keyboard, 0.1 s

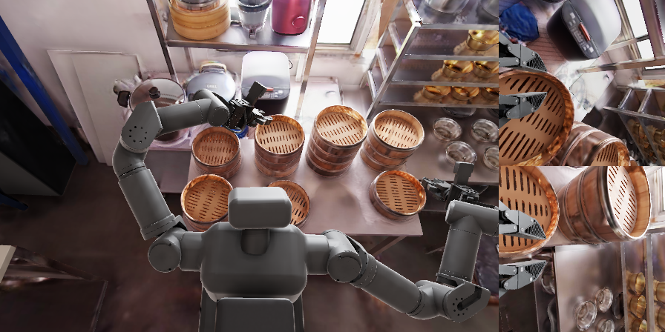R 722 1032 528, 11 70 71, 99 -1 -15, 36. L 65 925 768, 50 69 52, 72 0 -70, 35. Camera 1162, 0 86 50, 100 0 0

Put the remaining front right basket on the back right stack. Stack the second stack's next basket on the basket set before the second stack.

R> d1 f4 s5 L> a2 f1 w7
